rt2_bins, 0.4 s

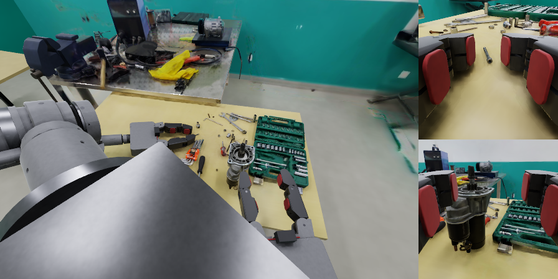R 430 130 202, 66 75 3, 75 -66 -1, 106. L 497 560 22, 86 -46 -20, -48 -88 -5, 48. Base. Head 46 48. Camera 118 44 690, 47 48 -75, 71 -70 0

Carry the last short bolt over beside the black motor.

0 128 128 128 128 128 128 2 127 126 126 128 127 128 255 128 128 128 128 128
